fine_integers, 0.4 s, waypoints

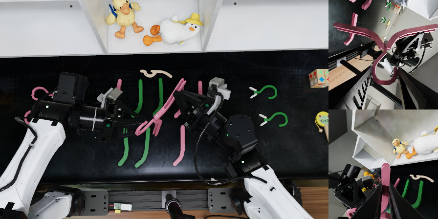R 273 -59 220, 70 71 -11, 45 -55 -70, 11. L 200 48 199, -10 -95 -28, 42 -30 86, 46. Camera 67 -9 891, 24 -2 -97, -2 -100 1
27291,-5912,22035,-18209,-103,-11582,1113,20017,4762,19891,18421,3339,-3953,4602

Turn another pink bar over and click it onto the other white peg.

26942,-6194,22146,-18227,-87,-11574,5022,20152,4740,20066,18460,3326,-3907,0
